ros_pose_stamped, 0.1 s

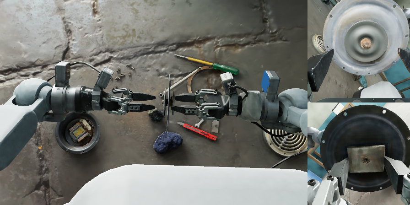R 320 -15 276, 0 100 0, 71 0 -71, 49. L 321 39 274, -1 -100 1, -49 1 87, 87. Camera 97 30 1192, 24 1 -97, 4 -100 0
right_pose: {position: {x: 0.3205, y: -0.0154, z: 0.2765}, orientation: {x: -0.654, y: -0.269, z: -0.270, w: 0.653}}
right_gripper: {position: 0.0487}
left_pose: {position: {x: 0.3212, y: 0.0388, z: 0.2744}, orientation: {x: 0.680, y: -0.182, z: 0.179, w: 0.688}}
left_gripper: {position: 0.0867}

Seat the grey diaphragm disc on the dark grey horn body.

right_pose: {position: {x: 0.3205, y: -0.0154, z: 0.2764}, orientation: {x: -0.654, y: -0.270, z: -0.270, w: 0.653}}
right_gripper: {position: 0.0045}
left_pose: {position: {x: 0.3216, y: 0.0284, z: 0.2766}, orientation: {x: 0.678, y: -0.184, z: 0.179, w: 0.689}}
